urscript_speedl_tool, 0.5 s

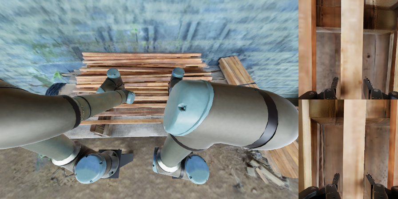R 183 737 434, 0 100 0, 2 0 -100, 42. L -228 738 426, 0 100 0, -2 0 100, 42. Camera 826, 0 87 49, 100 0 0

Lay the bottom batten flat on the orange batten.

speedl(in_tool([0.000, 0.001, -0.013, 0.00, 0.00, 0.00]), a=5) # right
rq_move(254) # right
speedl(in_tool([0.001, -0.001, -0.014, 0.00, 0.00, 0.00]), a=5) # left
rq_move(254) # left
